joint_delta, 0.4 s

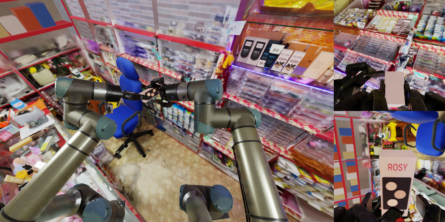R joints 81 -118 107 -123 -32 235, 406 -4 581, 49 78 -39, -30 -27 -91, 74. L joints 58 -110 102 -138 -125 -5, 402 34 572, 28 -83 -48, 77 49 -41, 29. Camera -75 -50 980, 67 -4 -74, -10 -99 -3

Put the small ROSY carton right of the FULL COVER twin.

R515510509459493526501 L500500500500500500491
